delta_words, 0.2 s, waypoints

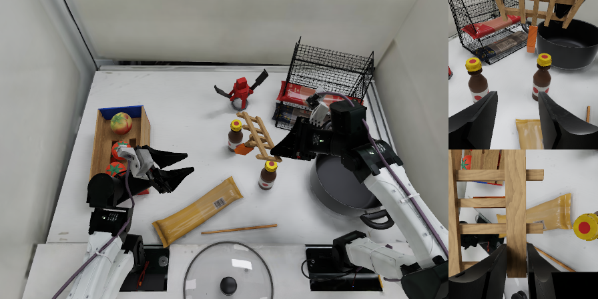R 143 691 389, -75 50 44, 64 72 28, 18. L -95 689 349, 87 -17 46, 46 -2 -89, 40. Camera 951, 1 87 49, 100 -1 0

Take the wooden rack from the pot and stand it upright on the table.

R left 45 up 11 near 2 tipnear 5 ccw 3 tipleft 15 close 18 L left 1 away 1 ccw 1 close 1
